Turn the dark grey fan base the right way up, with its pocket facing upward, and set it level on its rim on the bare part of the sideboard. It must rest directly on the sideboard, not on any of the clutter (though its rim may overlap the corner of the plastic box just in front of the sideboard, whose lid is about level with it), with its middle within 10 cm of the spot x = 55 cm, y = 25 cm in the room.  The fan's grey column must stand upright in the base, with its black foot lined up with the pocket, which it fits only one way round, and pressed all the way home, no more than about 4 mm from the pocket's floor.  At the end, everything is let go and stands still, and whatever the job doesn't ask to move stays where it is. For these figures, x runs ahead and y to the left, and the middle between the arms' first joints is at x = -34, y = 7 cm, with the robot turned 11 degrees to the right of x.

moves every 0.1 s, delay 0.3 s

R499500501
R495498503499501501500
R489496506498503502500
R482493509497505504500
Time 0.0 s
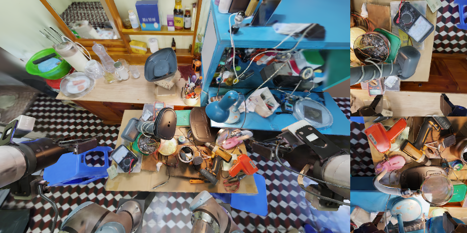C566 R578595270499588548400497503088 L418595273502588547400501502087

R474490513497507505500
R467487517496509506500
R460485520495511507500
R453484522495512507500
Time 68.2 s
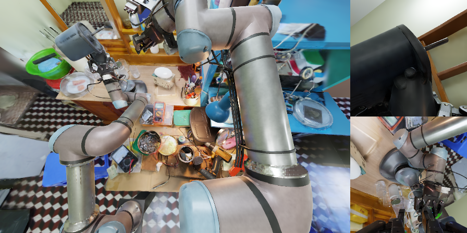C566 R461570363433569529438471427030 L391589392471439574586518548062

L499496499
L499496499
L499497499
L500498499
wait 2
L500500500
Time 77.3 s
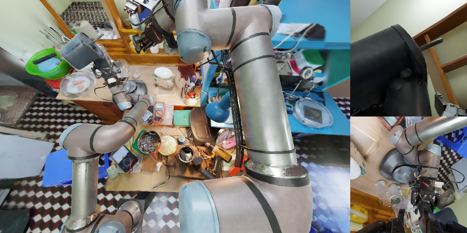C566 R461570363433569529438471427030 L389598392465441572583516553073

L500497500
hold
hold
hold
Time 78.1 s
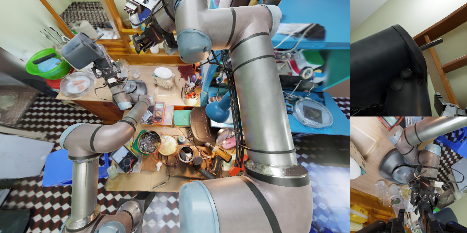C566 R461570363433569529438471427030 L389597393465440572583516554073

L500501500494501496500
L500501500491502494500
L501500500490502493500
L501501500489502492500
L501501500491502493500
L501502499491502494500
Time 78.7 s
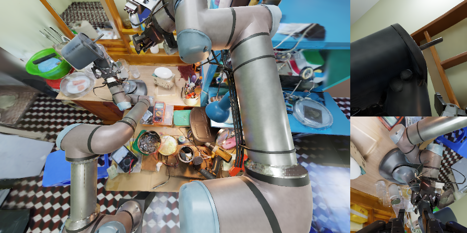C566 R461570363433569529438471427030 L388598393464444575584516552073

L501502499492502494500
L501502500492502494500
L501502500492501494500
L501503500492501494500
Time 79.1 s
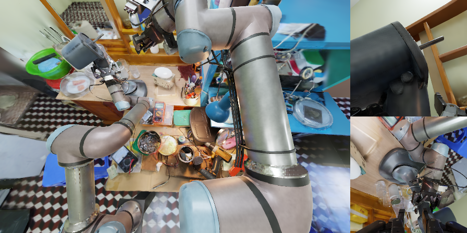C566 R461570363433569529438471427030 L388599393462453580585516550073

L501502500494501495500
L501501500495501496500
L501500500497501498500
L501499500498501499460
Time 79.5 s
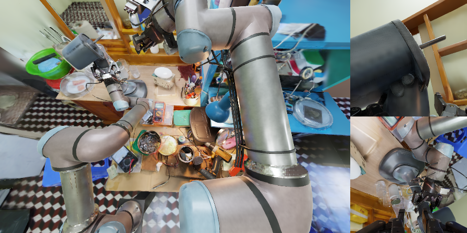C566 R461570363433569529438471427030 L388600393461461583587515547073

L501499500499500499460
L501499500500500500460
hold
L501499499501500500460
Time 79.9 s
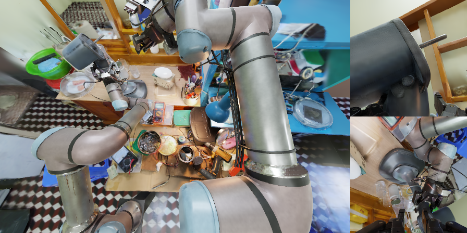C566 R461570363433569529438471427030 L388600393461465585587514546073

L501499499501500500460
L501499500501500500460
hold
hold
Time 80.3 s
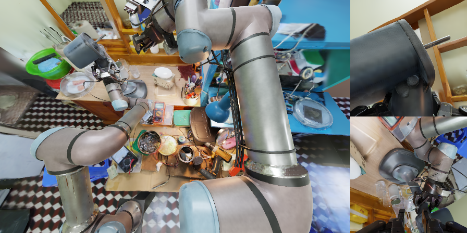C566 R461570363433569529438471427030 L388600393461465585587514546061

hold
hold
hold
hold
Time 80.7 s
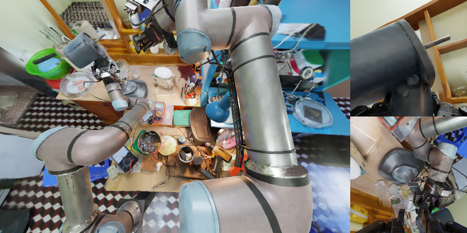C566 R461570363433569529438471427030 L389600393461464585587514546061

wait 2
L500500499
L501501499
L503501499500501501490
L505502499500501502490
L506502499500502503490
L506501499
L505502499
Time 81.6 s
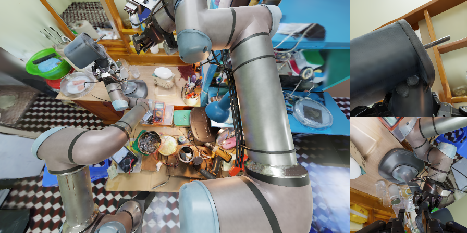C566 R461570363433569529438471427030 L389600393461464585587514546061

L504503499
L504504499500501502490
L504504499
L503505500
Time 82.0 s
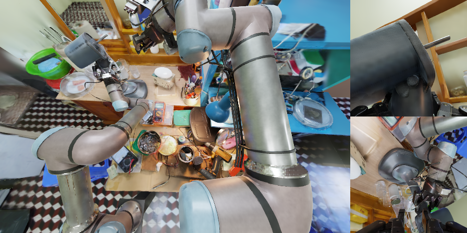C566 R461570363433569529438471427030 L390600393463463585588516545061

L503506500
L502507500
L501507500
L501507500
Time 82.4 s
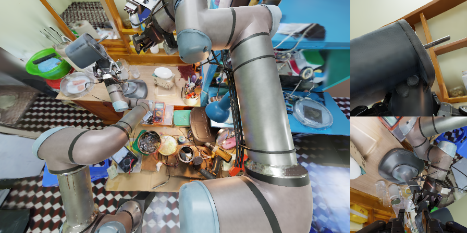C566 R461570363433569529438471427030 L391600392464463585588516545061

L500505500
L500506500
L500506501
L500507501
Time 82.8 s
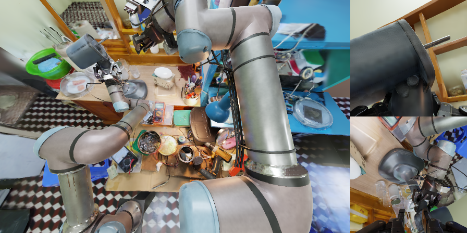C566 R461570363433569529438471427030 L391601392464462585588517545061

L500508501
L500507502
L500507502
L500507502
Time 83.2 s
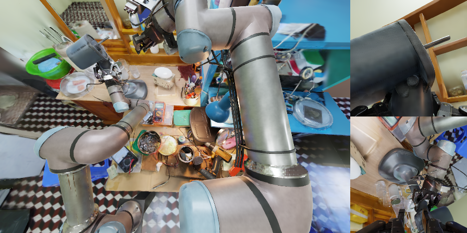C566 R461570363433569529438471427030 L391601392464462585588516545061

L501507502
L501507502
L501507502
L500507502
L500507502
L500507502
L500507502
L500507502
L500507502
L501507502
L500507502
L500506502
L500505501
L500503501
L500503501499500500514
L500502501499500500512
L501503499499500500512
L502504496499500500512
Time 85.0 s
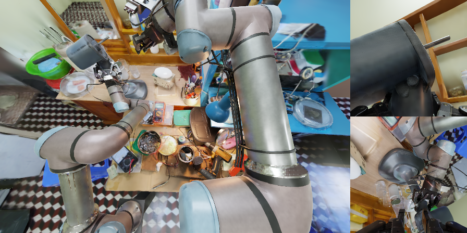C566 R461570363433569529438471427030 L391601392464462585588516545061

L504507491499500500511
L506507486
L507509482
L508509481
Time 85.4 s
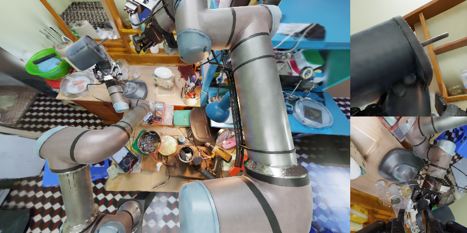C566 R461570363433569529438471427030 L391602392464462585588517545074

L508509480
L508508481
L508507482
L507507484
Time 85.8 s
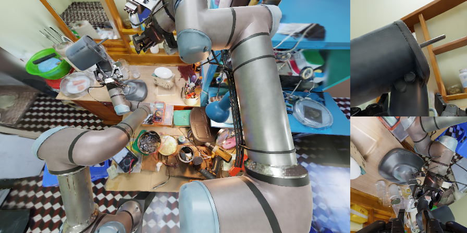C566 R461570363433569529438471427030 L393604388464462585588517545073

L506505485
L506503487
L505502488
L505501489
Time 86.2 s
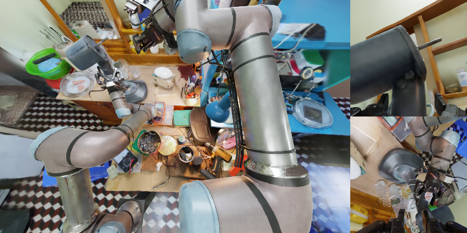C566 R461570363433569529438471427030 L395605384464462585588517545073

L504501489
L504501490
L504501491
L503501492
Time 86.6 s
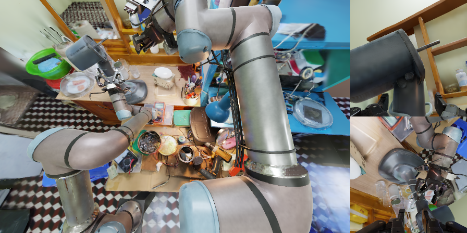C566 R461570363433569529438471427030 L396605381464462585588517545073

L503500493
L503500494
L503500494
L502501495
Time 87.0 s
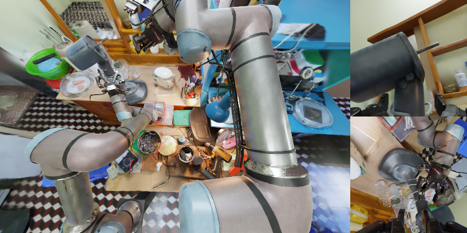C566 R461570363433569529438471427030 L397605379464462585588517545073

L502501495
L502501496
L502501496
L502500496
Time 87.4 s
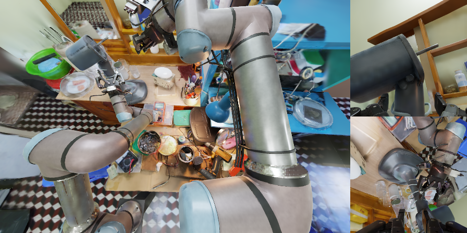C566 R461570363433569529438471427030 L397605377464462585588517545073

L502500496
L502500496
L502500496
L501500496
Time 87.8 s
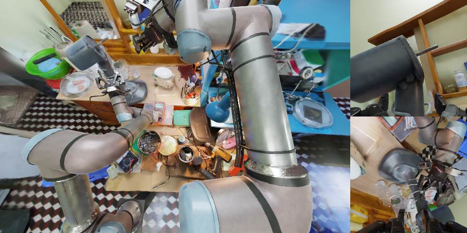C566 R461570363433569529438471427030 L398605376464462585588517545073

L501500496
L501500497
L501501498
L501501499
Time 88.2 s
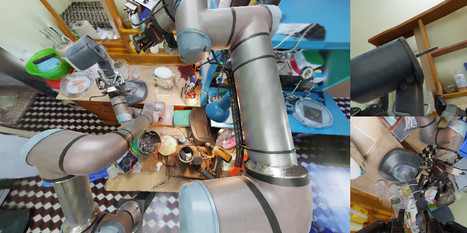C566 R461570363433569529438471427030 L398605375464462585588517545073

hold
hold
hold
hold
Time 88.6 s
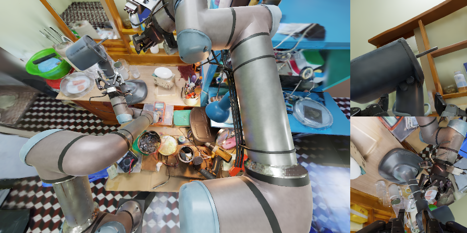C566 R461570363433569529438471427030 L398605375464462585588517545073

hold
hold
hold
hold
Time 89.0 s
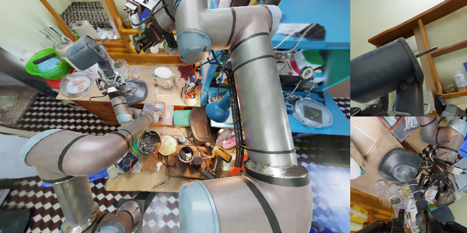C566 R461570363433569529438471427030 L399605375464463585588517545073

hold
hold
hold
hold
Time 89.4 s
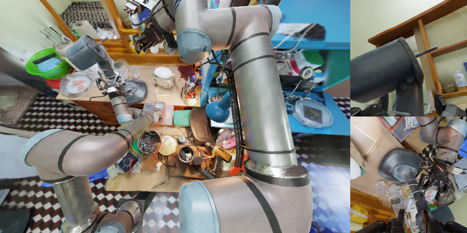C566 R461570363433569529438471427030 L399605375464463585588517545073

hold
hold
hold
